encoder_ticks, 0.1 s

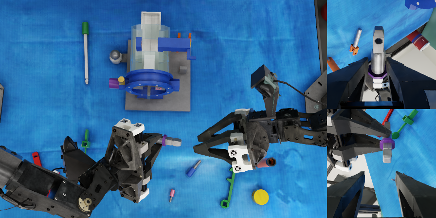R joints 24 -17 53 58 -20 6, -103 -88 210, -8 91 -40, 60 -28 -75, 30. L joints -30 17 8 -124 -64 -48, -97 -1 176, 55 -53 -64, 78 7 62, 14. Camera -168 -2 809, 21 -2 -98, 1 -100 2
2319,1860,2646,2707,1816,2122,30,1703,2243,2136,635,1318,1499,14

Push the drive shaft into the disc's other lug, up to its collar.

2314,1870,2649,2709,1810,2120,30,1703,2243,2136,634,1318,1501,0
